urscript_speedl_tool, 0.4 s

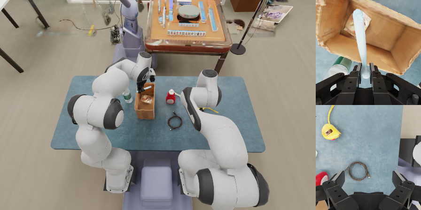R 232 924 498, 1 100 -5, -2 -5 -100, 85. L -150 999 701, -21 98 -7, 34 1 -94, 14. Camera 1224, -1 87 50, 100 1 0

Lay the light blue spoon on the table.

speedl(in_tool([0.000, 0.000, 0.000, 0.00, 0.00, 0.00]), a=5) # right
rq_move(0) # right
speedl(in_tool([-0.112, 0.010, 0.033, 0.03, 0.01, 0.13]), a=5) # left
rq_move(255) # left
